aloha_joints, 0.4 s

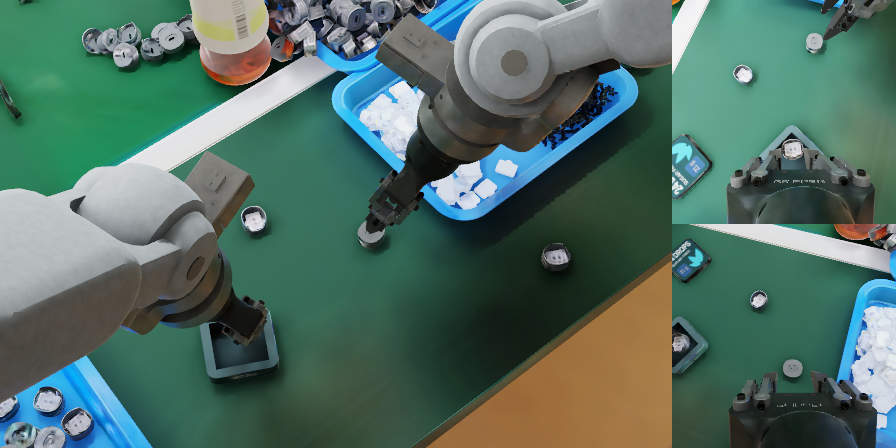R joints 17 43 -82 103 122 -33 38, 481 -147 55, 28 17 -94, 37 -93 -6, 41. L joints -30 -63 103 -95 -92 34 2, 461 29 43, 12 -28 -95, -93 -37 0, 28. Camera 36 217 954, 43 -30 -85, -57 -82 0
[-0.515, -1.093, 1.793, -1.650, -1.609, 0.588, 0.039, 0.27, 0.289, 0.757, -1.439, 1.803, 2.125, -0.577, 0.664, 0.40]

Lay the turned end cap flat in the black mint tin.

[-0.572, -1.140, 1.884, -1.653, -1.672, 0.517, 0.045, 0.21, 0.360, 0.825, -1.551, 1.795, 2.161, -0.522, 0.696, 0.40]
